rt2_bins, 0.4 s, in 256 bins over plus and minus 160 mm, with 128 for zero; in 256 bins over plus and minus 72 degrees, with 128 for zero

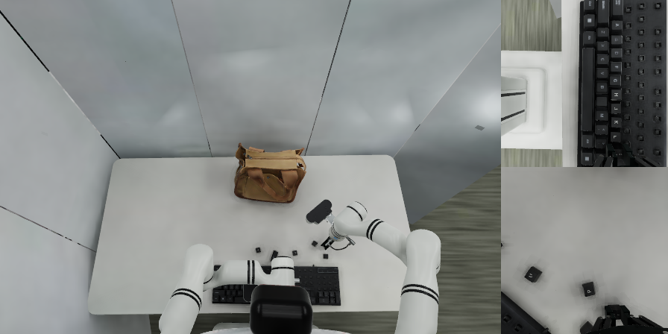R 355 -213 20, 0 0 -100, 68 -73 0, 14. L 197 -17 37, 0 0 -100, 100 1 0, 14. Camera 67 53 1246, 43 2 -90, 2 -100 -1

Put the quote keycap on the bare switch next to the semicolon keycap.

0 123 134 138 128 128 119 255 128 128 128 128 128 128 136
